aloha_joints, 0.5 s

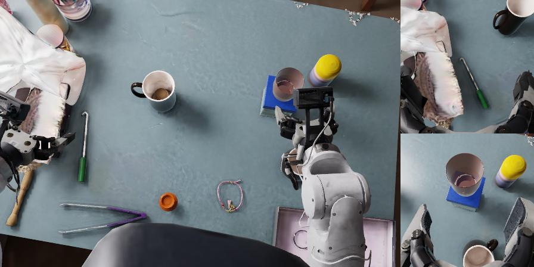R joints -84 -77 82 -121 -78 1 60, 482 -178 207, 82 21 -54, 24 -97 0, 101. L joints 109 -79 -123 -133 51 -29 -61, 354 353 221, 78 -21 -59, -26 -97 1, 120. Camera 189 -6 1039, 23 4 -97, 17 -99 0
[1.911, -1.387, -2.144, -2.315, 0.884, -0.509, -1.064, 1.00, -1.463, -1.351, 1.433, -2.120, -1.364, 0.009, 1.045, 0.84]

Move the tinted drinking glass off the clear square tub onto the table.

[1.911, -1.387, -2.144, -2.315, 0.884, -0.509, -1.064, 1.00, -1.452, -1.358, 1.413, -2.101, -1.372, 0.006, 1.030, 0.83]
